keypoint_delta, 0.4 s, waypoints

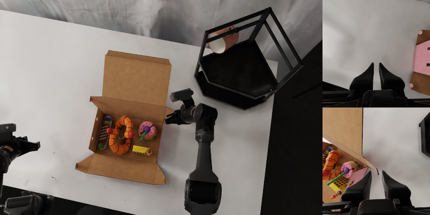R 68 1182 309, -32 92 21, 91 24 35, 29. L -493 1110 200, -4 87 49, 100 0 8, 16. Camera 1272, 0 96 28, 100 0 0

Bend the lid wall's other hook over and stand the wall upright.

R500502501527506508475493488 L500500500505501500496501499
